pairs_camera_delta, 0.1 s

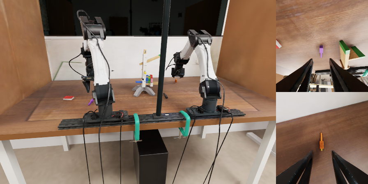R 332 -129 1240, 14 41 90, 98 7 -19, 46. L -282 -6 888, -2 99 10, 100 3 -7, 42. Camera 378, 0 -93 -36

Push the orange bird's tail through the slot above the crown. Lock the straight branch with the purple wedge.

R: position x=+1 y=+2 z=+9 rotation rx=+0.8 ry=-0.6 rz=-0.5 grip=-1 | L: position x=-1 y=+8 z=+1 rotation rx=+2.5 ry=+0.1 rz=+0.1 grip=-1
